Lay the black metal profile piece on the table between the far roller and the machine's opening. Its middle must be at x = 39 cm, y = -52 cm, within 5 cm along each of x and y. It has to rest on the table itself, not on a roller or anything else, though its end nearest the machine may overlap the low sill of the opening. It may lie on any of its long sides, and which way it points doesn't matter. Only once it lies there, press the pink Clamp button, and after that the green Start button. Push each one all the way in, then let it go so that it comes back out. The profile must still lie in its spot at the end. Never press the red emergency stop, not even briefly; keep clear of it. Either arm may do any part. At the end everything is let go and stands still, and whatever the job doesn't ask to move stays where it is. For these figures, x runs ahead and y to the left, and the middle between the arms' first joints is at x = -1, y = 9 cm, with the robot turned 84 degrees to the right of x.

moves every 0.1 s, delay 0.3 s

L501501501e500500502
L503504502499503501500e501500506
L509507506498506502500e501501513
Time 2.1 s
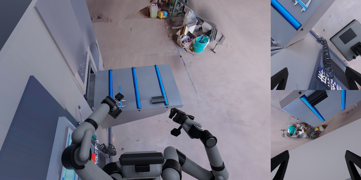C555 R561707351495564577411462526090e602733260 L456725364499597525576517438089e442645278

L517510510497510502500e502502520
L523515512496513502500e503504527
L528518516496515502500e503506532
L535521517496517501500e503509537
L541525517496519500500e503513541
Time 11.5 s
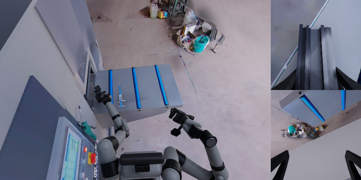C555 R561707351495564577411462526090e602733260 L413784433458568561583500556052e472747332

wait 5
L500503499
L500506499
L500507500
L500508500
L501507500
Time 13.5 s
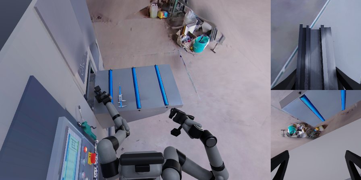C555 R561707351495564577411462526090e602733260 L412786434458566562583500557052e473746333

R500502501503497504460 L501500500500500500538
R499505503506493510460 L501500500500500500533
R500507504509490514460e485531493 L501501500500500500513
R499509505510488517463e482535495 L502495498
R497503505512486519480 L503489496
R496503506511484521500 L505471493
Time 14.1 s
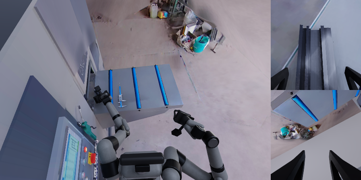C555 R560709352483559579414452517030e600737258 L412786434458566562583500556088e473746333

R494505507509483521500 L508457493
R492501507507483520500 L507441497503503501500
R489500507506481519500 L506437499504504501500
R485500508504480518500 L501434502504503502500
R482499508502480518500 L499434504503503502500
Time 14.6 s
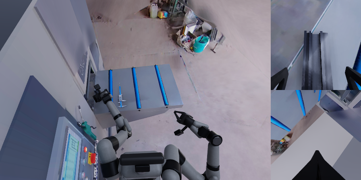C555 R557713355443534575437424486000e594750258 L414774431458566562583500556088e476746333

R477496507499479517500 L499431507504504502500
R473495506497478515500 L499428508504504503500e482474515
R469494505495478513500 L498429508504503503500
R466494504493478512500 L499429509504504502500
R463493501491478510500e521468532 L500432510504504502500
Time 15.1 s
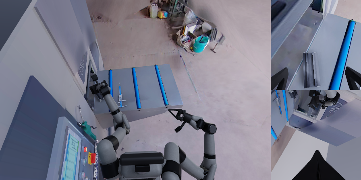C555 R549714358415510551472409471000e596752268 L416745433462562568587498550088e473740336

R462492499489478509500e520463534 L497431509504503502500
R460492497487479507500 L499434509504503501500
R460492496487480506500 L498433509504504501500
R459490493487480505500 L499432509504504502500
R459489491487481505500 L498432508504503502500
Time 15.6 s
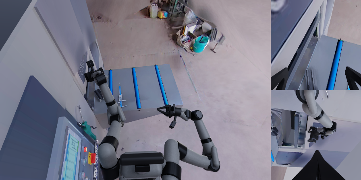C555 R530712359401493513505402483000e605740284 L416710438463556575589499545088e465721343

R458488486487481504500 L498441507504503501500e497435490
R457489482486480504500 L497449504503502501500e496437484
R457491480486481503500 L499465502
R457492478485482503500 L496475499
R457495475484482502500e478518520 L496487498
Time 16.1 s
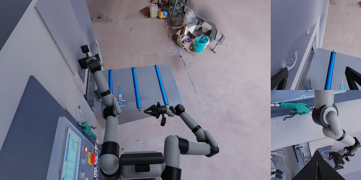C555 R507710353404480478515403521000e603729303 L415679444468551580593499538088e461690342

R457497474483483501500e476522517 L496496498e499499499
R458499470482483500500 L497500499e501505502
R459500467483483500500 L495501498e504504502
R460501464483483499500 L496501497e506503502
R460502462482484498500 L497500498e506503501
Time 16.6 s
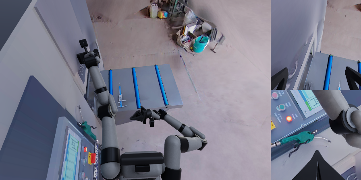C555 R485709340416467458505416554000e592736314 L416670445469549581593498537088e458676336

R461504460483484496500
R463503458483484496500 L498500499e505502501
R465506457483485495500e472527495 Le506503501
R466507456483486494500e472529492 Le506502501
R467509454483486493500 Le506502501
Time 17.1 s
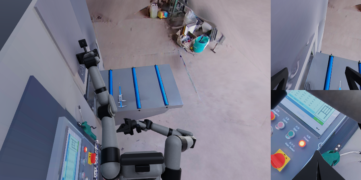C555 R465711320427456448482439577000e579746317 L415670444468549581593498537088e458676336

R467509453483486493500 Le506502501
R468511457483488491500 Le506502501
R469511457484488490500 Le506502501
R474508462486490491500e476519485 Le506502501
R477508466488492491500e479518483 Le506502501
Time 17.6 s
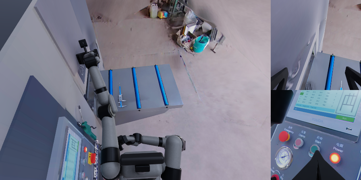C555 R448717295434449444453469583000e566757314 L415670444467549581593499538088e458676337

R483506473490494493500 Le506502501
R486506478492495494500 Le506502501
R490503487494497496500 Le506502501
R493502492496498497500 Le506502501
R496501497 Le506502501
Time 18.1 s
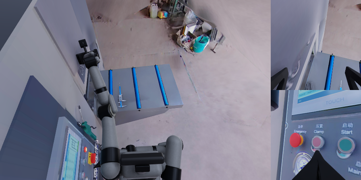C555 R437722276435449444437494577000e557765308 L415670444468549581593499538088e458676336

R498501499 Le506502501
Le506502501
Le506502501
Le505502501
Le505502501
Le506502501
Le505502501
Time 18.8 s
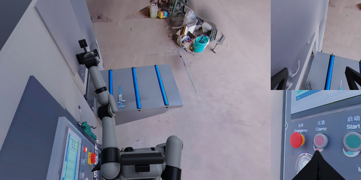C555 R435723273435448444435499576000e554766306 L415670444468550581593499538088e458676336

Le505502501
R498498499 Le503507503
R496496497 Le503507503
R496495497 Le503506503
R497496497 Le504504502
R496496497 Le504504502
R496497496 Le504504502
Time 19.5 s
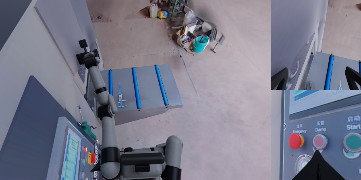C555 R434722272435448444435500576000e553766306 L415671444468550581593498537088e458676337

R496496497 Le504504502
R496497497 Le505503502
R496497497 Le505503501
R496497497 Le505503501
R495497496 Le505503501
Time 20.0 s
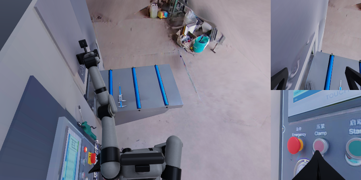C555 R432720271435448445435501576000e550767306 L415671444468550581593499538088e458677337

R496497496 Le505503501
R496498497 Le505503501
R495498498 Le505503501
R495498498 Le505503501
R496499498 Le505503501
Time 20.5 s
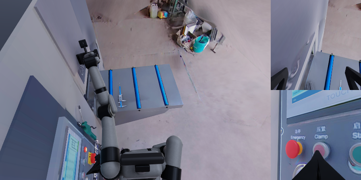C555 R431718269435448445435501576000e548767306 L415671444468550581593499538088e458677337

R496500499 Le505503501
R496501499 Le505503501
R497500499 Le505503501
R497500499 Le505503501
R496501499 Le505503502
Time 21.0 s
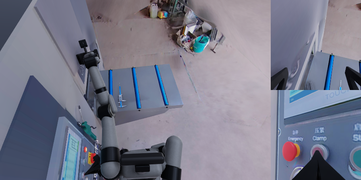C555 R428718269435448445435501576000e545767306 L415671444468550581593499538088e458677337

R496501499 Le505503502
R500500500500500500500
hold
R501500500
R502500500
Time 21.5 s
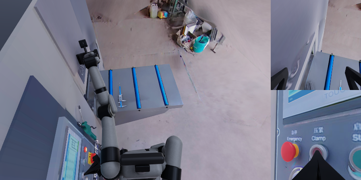C555 R428718269435447445435501576000e545768305 L415671444468550581593499538088e458677337

hold
R505501501
R510501501 Le505503501
R511501506 Le505503501
R509502511 Le505503501
R505501521 Le505503502
R503500528 Le505503502
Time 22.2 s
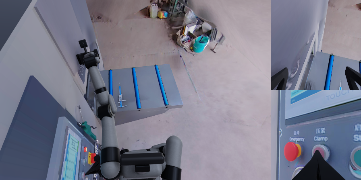C555 R430718269435448445435502576000e547767306 L415671444468550581593499538088e458677337

R500499528 Le505503501
R498501524 Le505503501
R497501515 Le505503502
R497501510e496502499 Le505503502
R500499503e497502498 Le505503501
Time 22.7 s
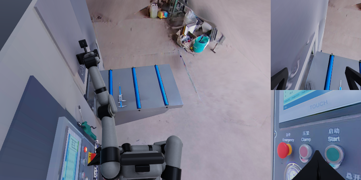C555 R431717279434447446436502576000e549766309 L415671444468550581593499538088e458677337

Le505503501
Le505503502
Le505503502
R498500498 Le502507503
R495500498 Le502507503
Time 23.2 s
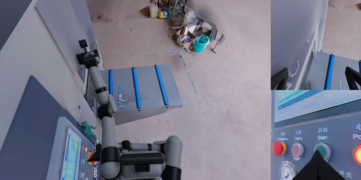C555 R429718284434448446435502576000e548766309 L415671444468550581593499538088e458677337

R496499498 Le503505502
R498499498 L499502500e504505502
R497500499 L500502500e504505502
R496501499 Le504505502
R497501499 Le505505502
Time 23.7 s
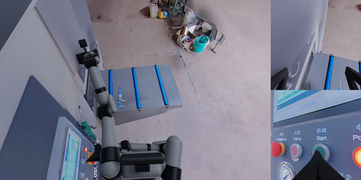C555 R428718284435447445435502576000e547766309 L415670444468549581593498537088e457677337

R497501499 L500503500e505505502
R496501499 L500502500e505505502
R496501498 Le504505502
R497501498 Le504504502
R500500500
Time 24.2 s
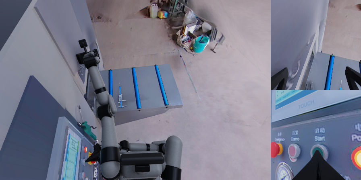C555 R426718284435447445435502576000e545766309 L415670444468549581593499538088e457677337

hold
R501500500
R502500500
hold
R505501500
R509501501 Le505505502
R518501507 Le505505502
R525501513 Le505504502
R530502522500500500540 Le505504502
